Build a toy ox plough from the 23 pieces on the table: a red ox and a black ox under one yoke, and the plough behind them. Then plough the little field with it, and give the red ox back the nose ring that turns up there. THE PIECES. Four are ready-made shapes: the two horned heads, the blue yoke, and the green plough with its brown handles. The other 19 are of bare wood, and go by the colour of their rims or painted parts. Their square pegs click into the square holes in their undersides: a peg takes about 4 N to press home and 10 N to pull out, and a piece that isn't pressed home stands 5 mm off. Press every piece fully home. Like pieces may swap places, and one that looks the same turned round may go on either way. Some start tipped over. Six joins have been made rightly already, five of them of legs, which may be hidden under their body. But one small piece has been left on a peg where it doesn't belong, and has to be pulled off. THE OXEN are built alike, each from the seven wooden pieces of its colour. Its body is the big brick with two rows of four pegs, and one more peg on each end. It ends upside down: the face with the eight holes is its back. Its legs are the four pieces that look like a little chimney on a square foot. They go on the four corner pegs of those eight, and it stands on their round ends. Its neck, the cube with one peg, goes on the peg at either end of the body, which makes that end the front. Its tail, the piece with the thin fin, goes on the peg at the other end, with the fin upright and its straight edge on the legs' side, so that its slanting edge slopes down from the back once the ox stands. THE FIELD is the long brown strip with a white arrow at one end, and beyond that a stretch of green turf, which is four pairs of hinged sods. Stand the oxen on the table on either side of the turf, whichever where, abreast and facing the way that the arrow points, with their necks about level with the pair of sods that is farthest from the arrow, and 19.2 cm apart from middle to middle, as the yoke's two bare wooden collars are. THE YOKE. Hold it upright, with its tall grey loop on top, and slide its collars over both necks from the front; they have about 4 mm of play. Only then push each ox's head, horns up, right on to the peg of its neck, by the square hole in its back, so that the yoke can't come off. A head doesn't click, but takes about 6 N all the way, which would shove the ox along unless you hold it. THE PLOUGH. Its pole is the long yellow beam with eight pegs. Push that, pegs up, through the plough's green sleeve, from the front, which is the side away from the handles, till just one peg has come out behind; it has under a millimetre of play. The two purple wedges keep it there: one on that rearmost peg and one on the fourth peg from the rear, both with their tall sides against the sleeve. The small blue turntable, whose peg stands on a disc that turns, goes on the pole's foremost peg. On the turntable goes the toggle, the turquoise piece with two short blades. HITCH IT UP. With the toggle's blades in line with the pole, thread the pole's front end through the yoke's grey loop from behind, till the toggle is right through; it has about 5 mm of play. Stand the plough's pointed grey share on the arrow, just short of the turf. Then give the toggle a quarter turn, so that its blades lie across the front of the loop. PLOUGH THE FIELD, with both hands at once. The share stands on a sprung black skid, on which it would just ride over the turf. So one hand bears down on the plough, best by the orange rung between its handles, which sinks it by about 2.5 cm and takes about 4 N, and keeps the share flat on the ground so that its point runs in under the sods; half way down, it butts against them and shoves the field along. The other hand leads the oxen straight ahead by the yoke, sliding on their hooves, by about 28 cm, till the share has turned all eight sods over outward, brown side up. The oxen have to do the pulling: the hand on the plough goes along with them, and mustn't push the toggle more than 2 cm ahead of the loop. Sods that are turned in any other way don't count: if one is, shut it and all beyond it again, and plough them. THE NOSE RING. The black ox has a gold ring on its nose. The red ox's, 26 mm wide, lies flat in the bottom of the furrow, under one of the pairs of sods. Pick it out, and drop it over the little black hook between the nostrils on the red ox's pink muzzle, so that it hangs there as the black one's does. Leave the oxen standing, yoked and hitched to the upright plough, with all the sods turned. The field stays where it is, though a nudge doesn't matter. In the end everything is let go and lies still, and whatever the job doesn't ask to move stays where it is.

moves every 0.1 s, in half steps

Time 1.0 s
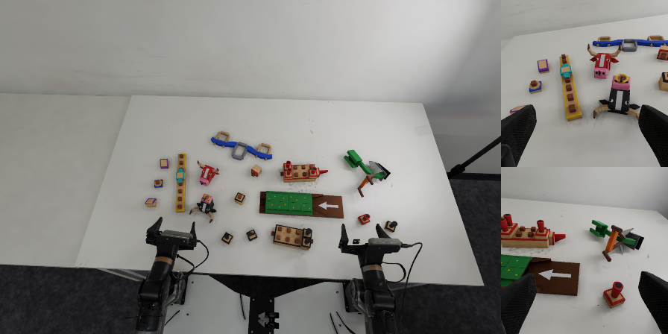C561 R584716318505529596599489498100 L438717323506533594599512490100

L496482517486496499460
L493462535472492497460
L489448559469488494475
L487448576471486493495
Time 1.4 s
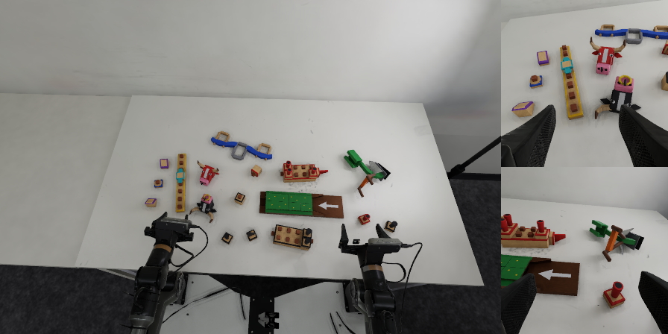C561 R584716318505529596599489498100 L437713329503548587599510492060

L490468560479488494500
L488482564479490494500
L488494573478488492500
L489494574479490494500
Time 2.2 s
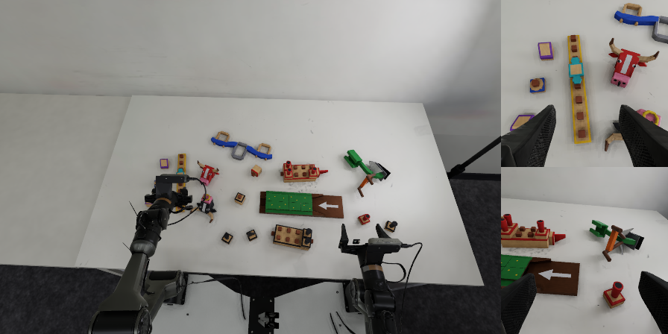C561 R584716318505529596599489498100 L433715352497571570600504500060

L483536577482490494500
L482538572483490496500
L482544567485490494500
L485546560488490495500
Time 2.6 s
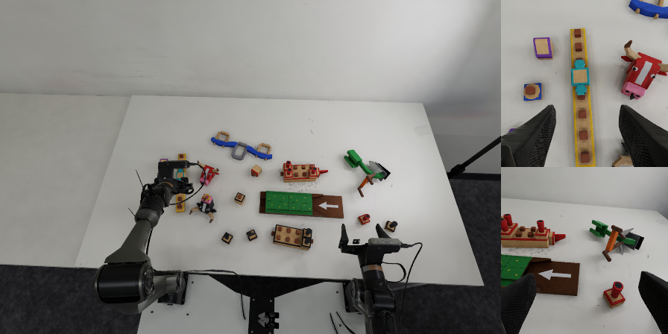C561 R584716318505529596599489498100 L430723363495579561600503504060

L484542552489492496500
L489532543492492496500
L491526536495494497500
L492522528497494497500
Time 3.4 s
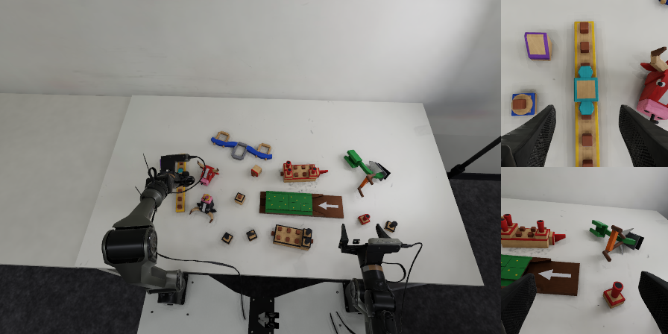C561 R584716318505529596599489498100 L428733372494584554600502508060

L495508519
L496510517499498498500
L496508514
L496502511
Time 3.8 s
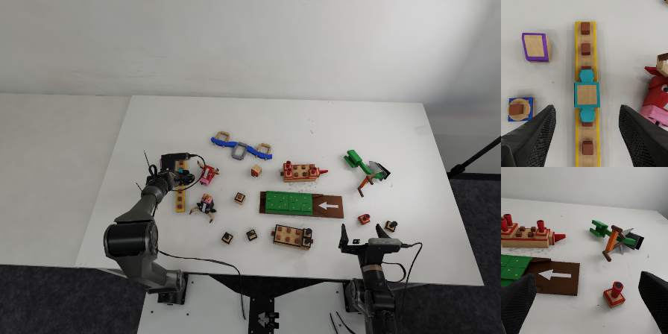C561 R584716318505529596599489498100 L427734373494584553600501508060

L498500507
L499498506
L499498506
L499498506
L499498506
L499500506
L499500506
hold
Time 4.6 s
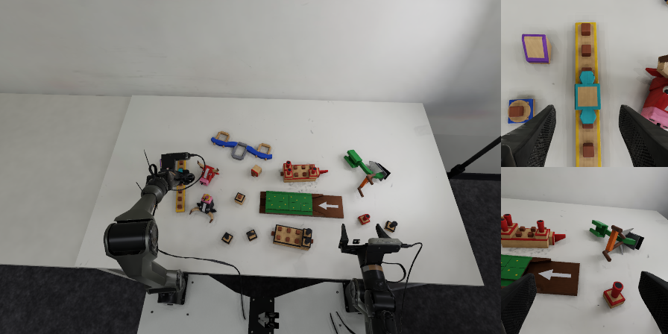C561 R584716318505529596599489498100 L427734374494584553600501508060

hold
hold
hold
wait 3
L498510507503498500500
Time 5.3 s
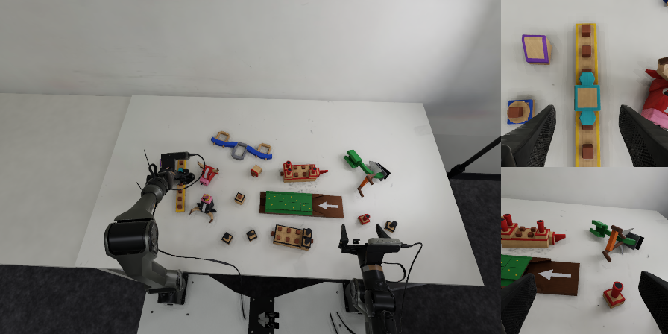C561 R584716318505529596599489498100 L427735374495584554600501509060

L499522514
L499520511
L500522510
L503522510500498500500
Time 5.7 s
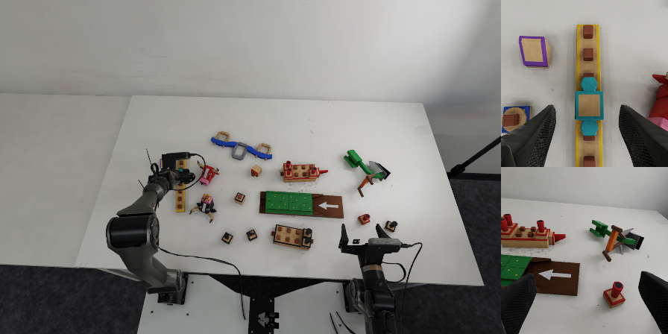C561 R584716318505529596599489498100 L426738377494584554600501510060

L502522512
L502512509
L502510509
L502510509
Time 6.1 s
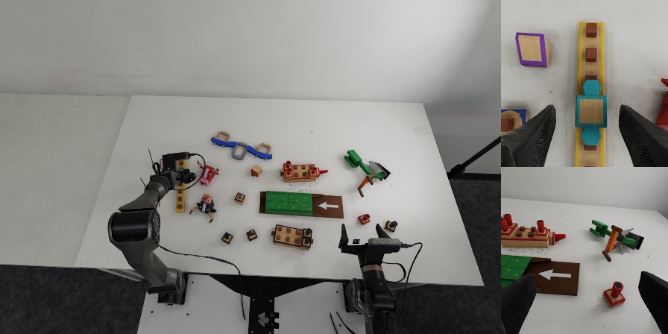C561 R584716318505529596599489498100 L426741378493584554599500512060

L503512510
L503514510
L502512509
L504508505
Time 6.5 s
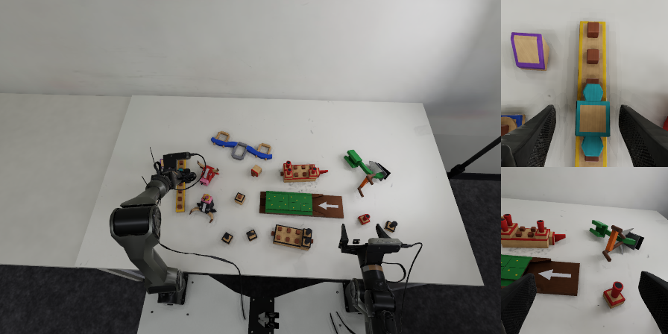C561 R584716318505529596599489498100 L426743379493584554599500512060

L505502503
L504500502
L504500502
L504500499
L506500501
L506500501
L504500499
L504500499
L504500499
L504500499
L504500499
L504500499
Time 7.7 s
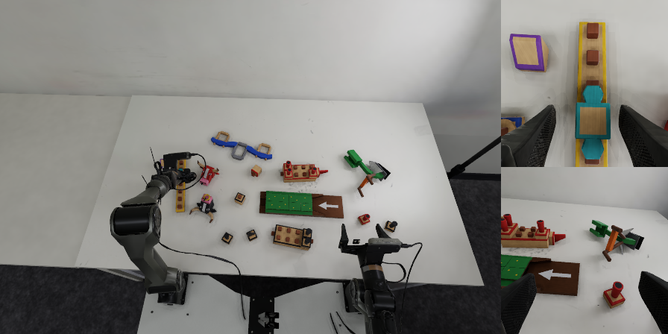C561 R584716318505529596599489498100 L426743380493584554599501512060

L507500499
L510500500
L509500498
L507500499
L506500498
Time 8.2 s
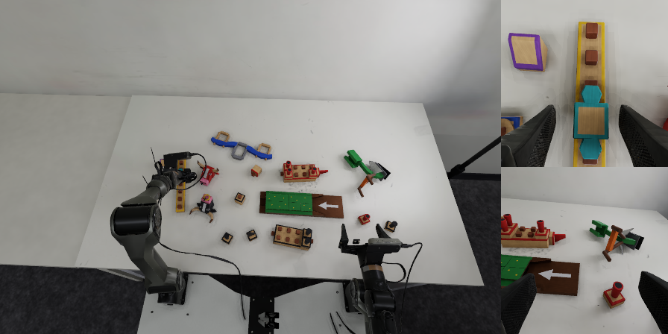C561 R584716318505529596599489498100 L426743380493584554599500512060

L506500498
L507500499
L506500498
L506500498
L506500498
L504500499
L504500499
L506500498
L506500498
L504500499
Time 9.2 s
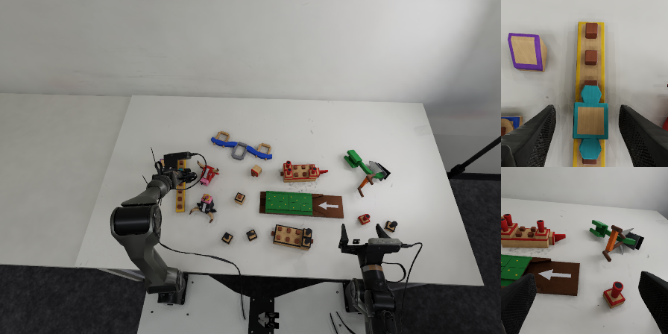C561 R584716318505529596599489498100 L426743380493584554599500512060

L504500499498504501460
L504500499498504501460
L504500499498504501460
L506500498498502501471
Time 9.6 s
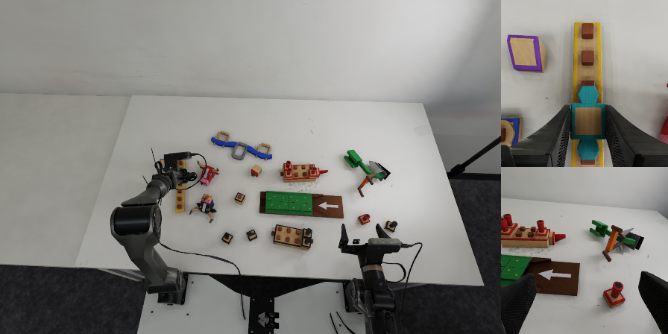C561 R584716318505529596599489498100 L426743380493584555599501511030

L506500498498502501471
L506500498498502501471
L506500498
L506500498
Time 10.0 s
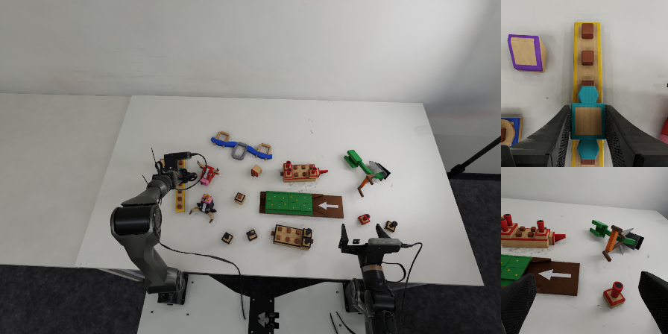C561 R584716318505529596599489498100 L426743380493584555599501512030

L506500498
L506500498
L506500498
L506500498
L506500498
L506500498
L506500498
L506500498
L506500498
L506500498
L503500497
hold
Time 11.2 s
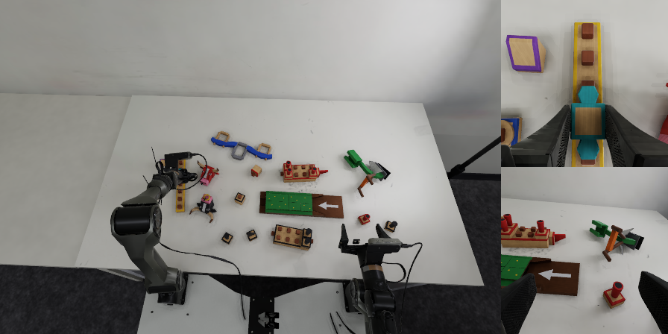C561 R584716318505529596599489498100 L426743380493584555599501511030

hold
R494500499494502515460 L503470497
R487500497490504529460 L503440497502500499490
R487500497492504528475 L503444500
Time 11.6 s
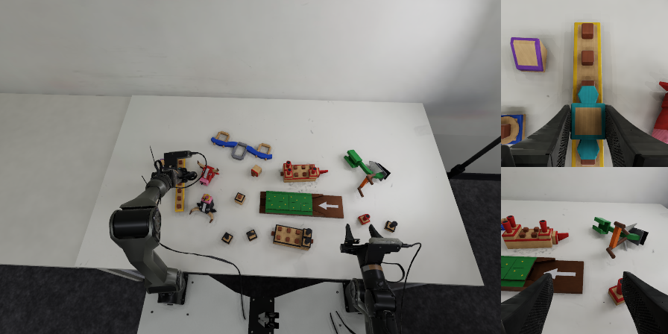C561 R583716318503531595600497498064 L427739379493584554599501511030

R486498499490504529493 L509432505510498497490
R486498499489504530500 L517424504515496493490
R486496499489502527500 L518424503515496493490
R483494498487504531500 L534424500514492483490
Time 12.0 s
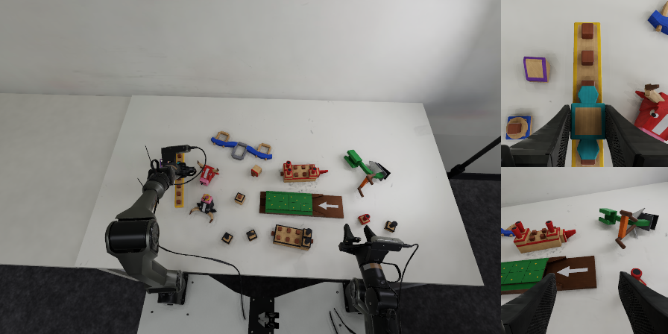C561 R581717317499536593599513496060 L429729380495581559599498511030

R482494500485504536500 L550428498512488474490
R483496498489504530500 L549444496510488474490
R480494498487504531500 L559452493506486469490
R476494499484504537500 L571458488503484463490
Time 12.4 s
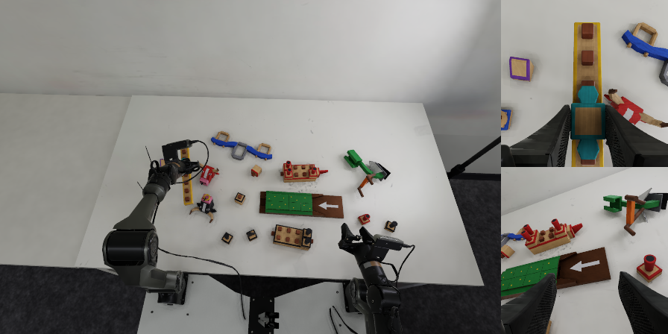C561 R578716317495541591596529493060 L436721379501579561598487516030

R482494500487504529500 L556468490501488470490
R479492499487504531500 L561470486499488467490
R476492499484504534500 L570470484498486463490
R482492500487504529500 L558472485499488470490
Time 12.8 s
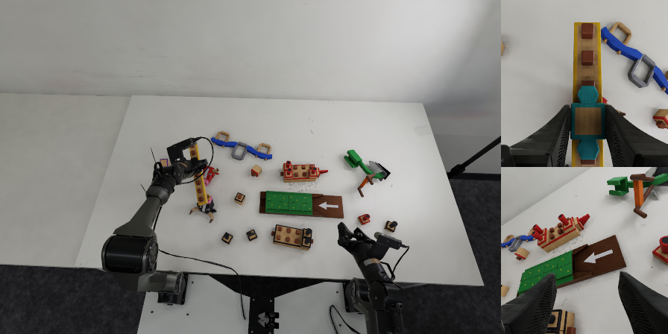C561 R574715316487547588587547488060 L447717376511579560592469524030

R479492499486506530500 L561470483496488467490
R474490500484506534500 L569468479493488464490
R477490501487504529500 L558472483496490470490
R474488500486504530500 L563472479493490467490
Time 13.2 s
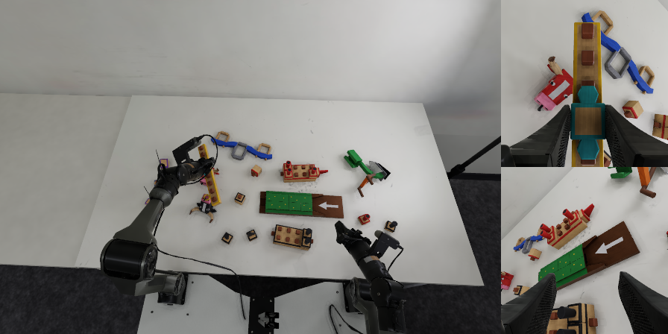C561 R571714316481550584578560482060 L457714373520579558584456531030

R472488500483504532500 L568468475492490465490
R477488501486504527500 L557472478493492470490
R474486500486504530500 L562468474492494468490
R472484500483504532500 L568466469489494465490
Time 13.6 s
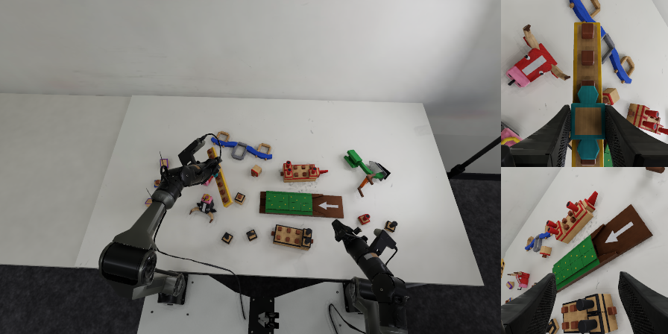C561 R567713316475553581567570475060 L466712369531578554575445537030

R474486500485504528500 L561468473490494469490
R472484500483504530500 L563464469487494469490
R469484500483504532500 L567462465485494466490
R472484500485504528500 L557466468489494471490
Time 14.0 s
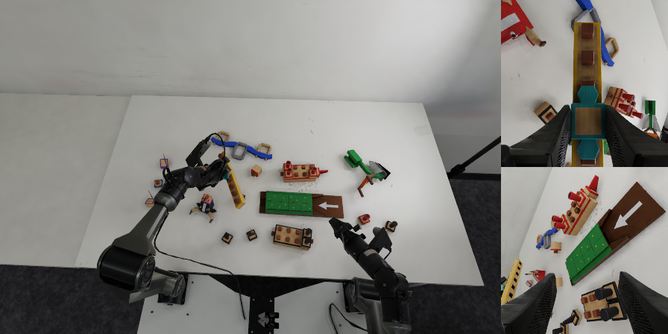C561 R563711316467555577553578467060 L476708364542577549564437544030

R470482501483504530500 L559464464487496469490
R467480501482504531500 L563460460485496466490
R474482503484504524500 L557464463486498470490
R475480505484504524500 L559460459483498470490
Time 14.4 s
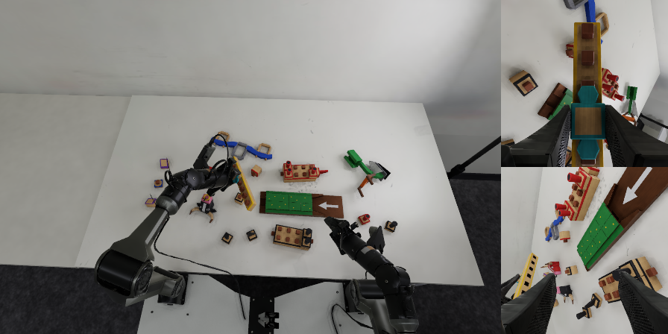C561 R557708315459556572538582458060 L485704359552573544554432550030

R475476508483506527500 L561456455482498468490
R478478508486504524500 L554460458484498472490
R473476505485502528500 L555456454481500471490
R467474501482500531500 L557454450479500468490
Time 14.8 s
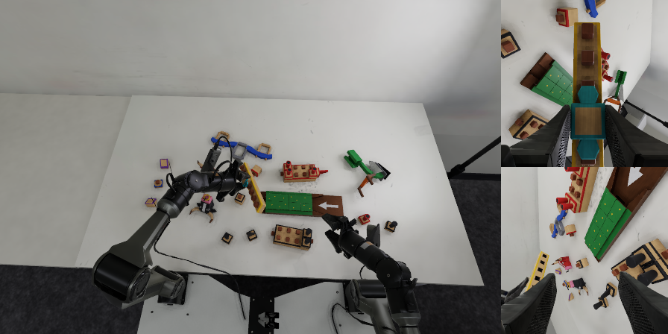C561 R554705316454555569526583451060 L493700353560570538545431557030

R470476501485500526500 L550458453481500471490
R468474503483500527500 L550454451479502471490
R467472504479502531500 L553452445477504469490
R471474503480500527500 L547456450481504474490
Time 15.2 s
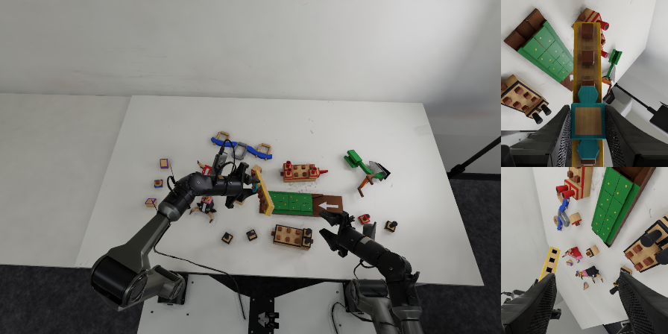C561 R549701316445553565510581442060 L502694344571564528534433566030

R467470501480500529500 L548454445478504474490
R464466501477498532500 L550452441474504472490
R471472503480500527500 L542458450477504475490
R468468503479498531500 L543462449472504476490
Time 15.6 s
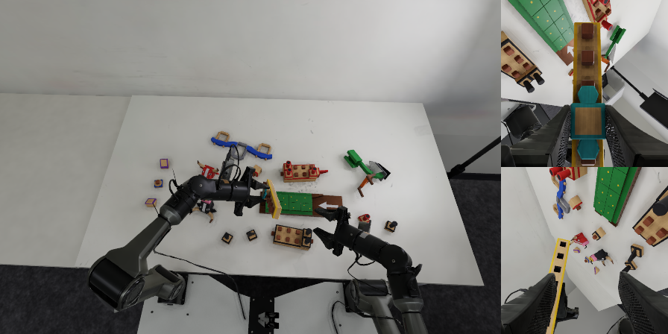C561 R545696317437551559498575434060 L509689336579558519528438573030

R465462505477500535500 L548468445468506477490
R461454506472500539500 L548494452460506484490
R463452505472498539500 L546518464458506490490
R471464503477498529500 L533526480468504496490
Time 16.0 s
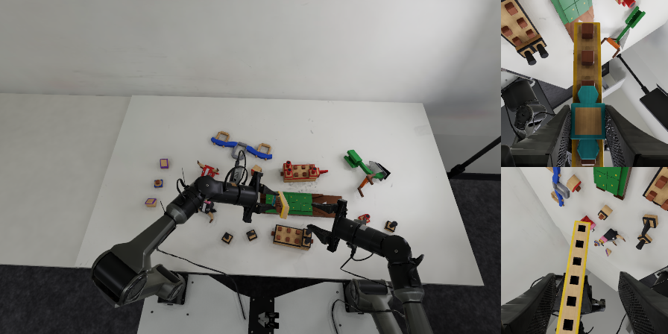C561 R539690318429545554483564425060 L516690330583555507525451583030

R471468503480496527500 L519514489479502497490
R474468506482498525500 L511500494491500495490
R474468506484496524500 L508494494495500497490
R480478501487496516500 L505492493
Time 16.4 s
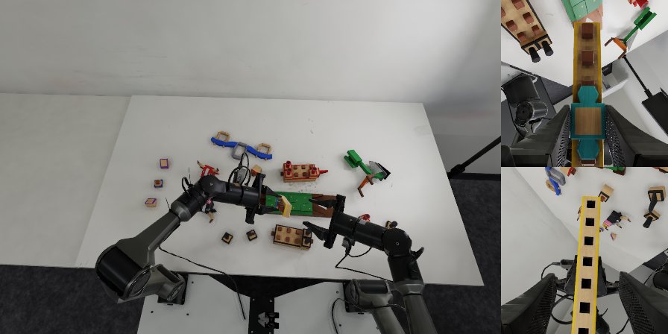C561 R536686319424540551476555420060 L517692330583556504525455586030

R478488502491496510500 L503494495
R478494505494496508500 L505494496
R479496509495498507500 L505494496
R483496514497500505500 L505494496
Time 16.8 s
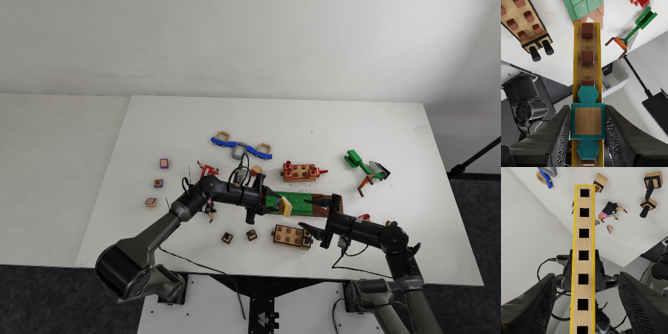C561 R533685318421539547476551417060 L517692330583556504525456586030

R484498516 L503494497
R483498517497500505500 L503494497
R487496513 L503494497
R493494511 L503494497
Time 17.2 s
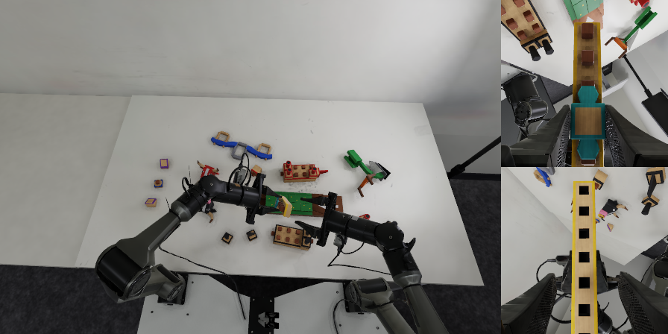C561 R531686319420539546476549416060 L517692330583555504525456586030

R496494508 L503496497
R498494507 L503496497
R498496507 L502496496
R498496507 L503496497
R498496507 L503496497
R498496507 L503496497
R498496507 L503496497
R498496507 L502496499
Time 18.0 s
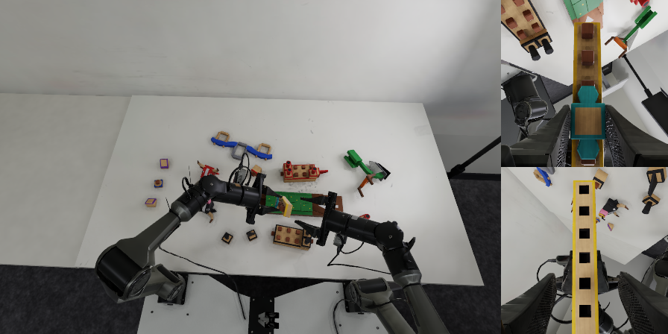C561 R531685320420538546475548416060 L517692330583555504525455586030

R497496505
R498496504
hold
hold
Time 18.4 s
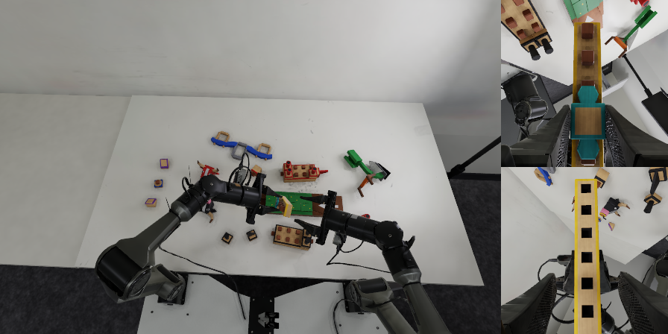C561 R530685320420538546475548416060 L517692329583555504525456586030

hold
hold
hold
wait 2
R485508507497504497500
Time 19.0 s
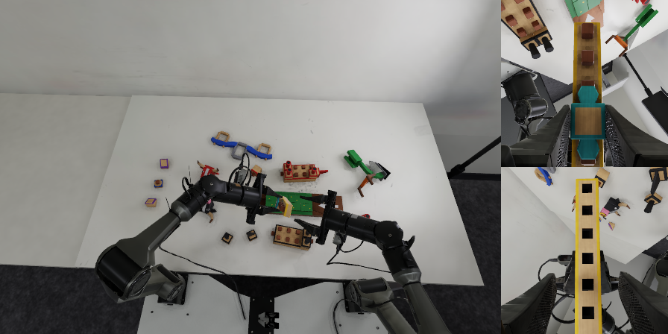C561 R530685321420538546475548416060 L518691329584555504525456586030

R472516516496506495500
R467522522496506493500
R471522524499506493500
R475520520501504494500
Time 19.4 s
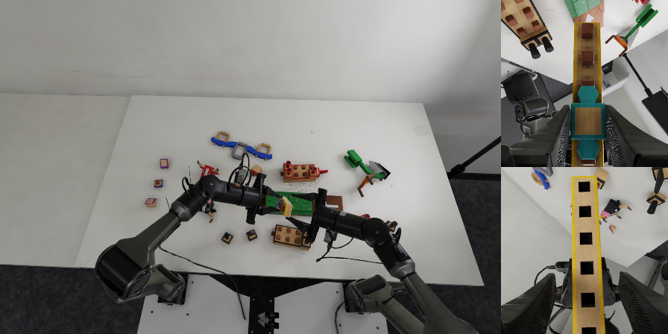C561 R525688323422541547474546415060 L518691329584555504525456586030

R487512513
R488508510
R488506507
R486506509
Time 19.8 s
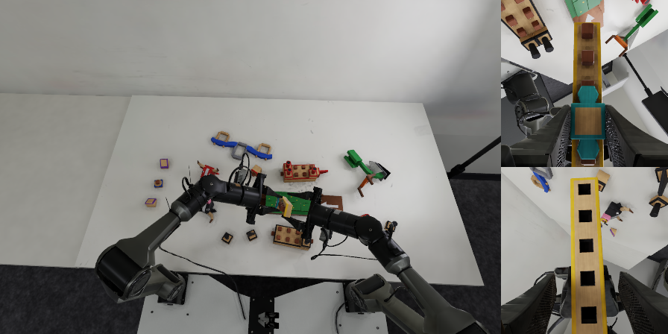C561 R522690325422542547473546415060 L518691329584555504525456586030

R486508509
R486508509
R486506509
R491504505
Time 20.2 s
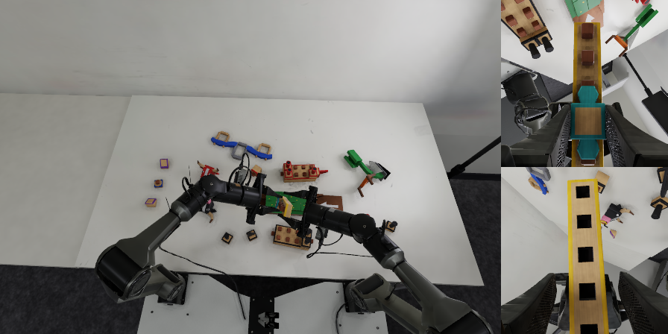C561 R520692327423543547473545415060 L518691329584555504525456586030

R495502504
hold
hold
hold
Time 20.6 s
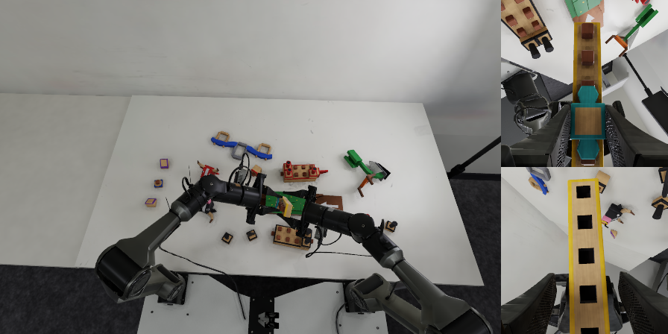C561 R520692327423543547473545415060 L518691329584555504525456586030

hold
R500498500502500499460
R500500500502500499460
R502500499500500497460
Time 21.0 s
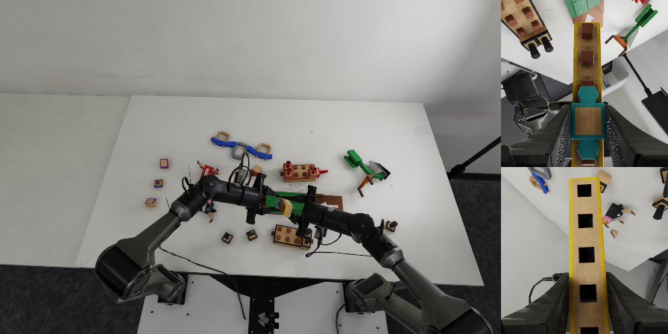C561 R519692327423542547473546415032 L518691329584555504525456586030

R502500499499500498470
R502500499500500500470
R502502499502500499470
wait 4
R502502499500500500514
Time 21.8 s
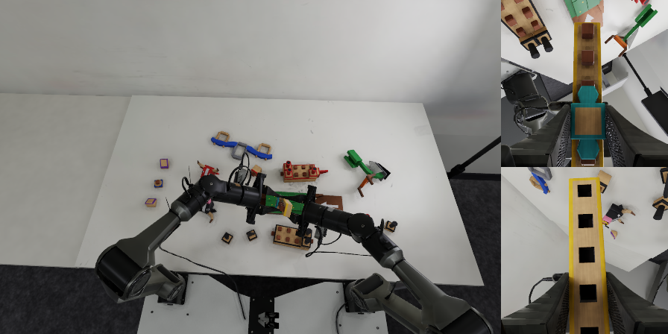C561 R519692327423543547474546415032 L518691329584555504525456586030

R502502499500500500508
R502502499500500500505
hold
hold
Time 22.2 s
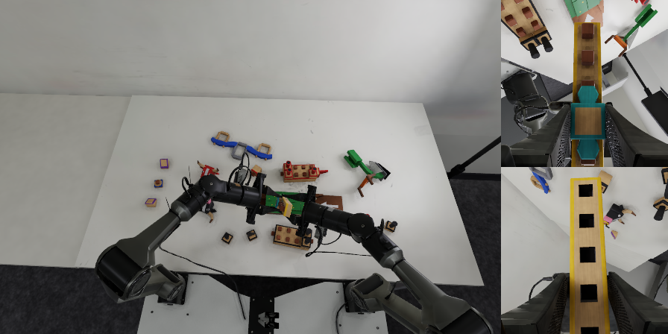C561 R519692327423542548474547416039 L518691329584555504525456586030

hold
R506500495500498503500
R509496492501494504500
R511490491504492507500
R510486487505490509500
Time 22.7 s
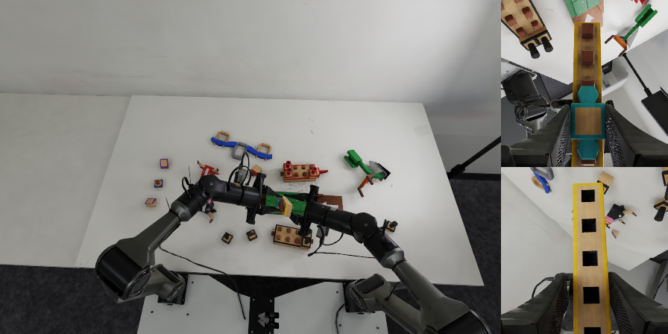C561 R521692328422541547473547416039 L518691329584555504525456586030

R504488486504492507500
R500492487503494503500
R500494490
R498496491
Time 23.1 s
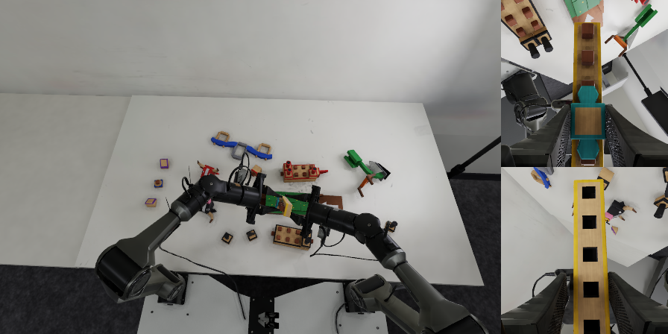C561 R522691327421539547474548416039 L518691329584555504525456586030

R498496491
R498496491
R499496493
R499496493
R498496491
R498496491
R499496493
R499496493
R498496491
R498496491500496503461
R498496491500496503461
R501494494501498502470
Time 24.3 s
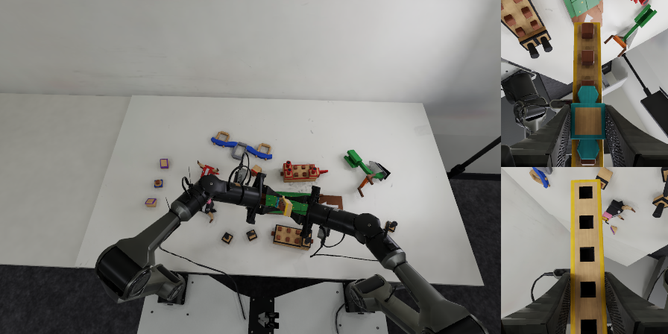C561 R522691327420539546474547416031 L518691330584555504525456586030

R501494494501498502470
R501494494501498502470
R501494494
R501494494
R501494494
R499494496
R500494497
